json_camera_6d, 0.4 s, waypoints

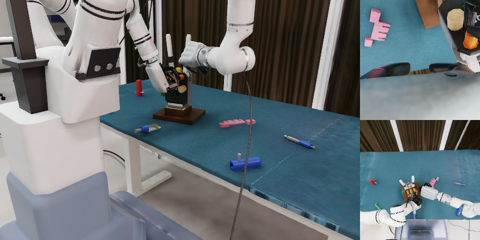R 71 -161 963, 28 54 80, -73 -43 54, 26, tips -9 98 120, -26 119 148, -24 69 86, -40 74 73, -55 78 62. L 0 -145 995, 76 -6 65, -8 98 18, 0, tips -14 100 108, 3 107 145, 10 72 83, 28 75 80, 45 79 71. Camera 377, 0 -94 -35
{"right": {"position": [0.071, -0.161, 0.963], "rotation": [-0.630, 0.728, -0.271, -0.727, -0.428, 0.538], "gripper": 0.026, "thumb": [-0.009, 0.098, 0.120], "index": [-0.026, 0.119, 0.148], "middle": [-0.024, 0.069, 0.086], "ring": [-0.040, 0.074, 0.073], "little": [-0.055, 0.078, 0.062]}, "left": {"position": [0.000, -0.145, 0.995], "rotation": [0.648, 0.183, -0.739, -0.076, 0.981, 0.176], "gripper": 0.000, "thumb": [-0.014, 0.100, 0.108], "index": [0.003, 0.107, 0.145], "middle": [0.010, 0.072, 0.083], "ring": [0.028, 0.075, 0.080], "little": [0.045, 0.079, 0.071]}}

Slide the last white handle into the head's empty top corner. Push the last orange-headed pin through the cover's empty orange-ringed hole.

{"right": {"position": [0.071, -0.161, 0.963], "rotation": [-0.629, 0.729, -0.271, -0.727, -0.428, 0.538], "gripper": 0.033, "thumb": [-0.009, 0.098, 0.119], "index": [-0.026, 0.117, 0.147], "middle": [-0.024, 0.069, 0.086], "ring": [-0.040, 0.074, 0.073], "little": [-0.055, 0.078, 0.062]}, "left": {"position": [0.001, -0.146, 0.999], "rotation": [0.653, 0.182, -0.735, -0.072, 0.981, 0.179], "gripper": 0.000, "thumb": [-0.014, 0.100, 0.109], "index": [0.003, 0.107, 0.145], "middle": [0.010, 0.072, 0.083], "ring": [0.028, 0.075, 0.080], "little": [0.045, 0.079, 0.071]}}
